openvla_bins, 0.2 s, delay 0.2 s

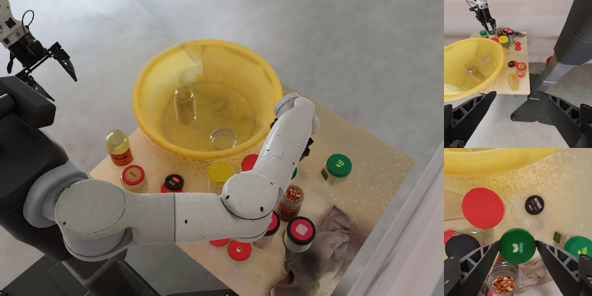R 184 60 1271, 0 52 85, 87 -42 26, 66. L -441 -168 1212, 54 73 42, -59 69 -42, 81. Camera 1248, 0 -52 -85

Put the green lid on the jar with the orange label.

121 123 123 128 128 128 79 126 126 128 128 128 128 255
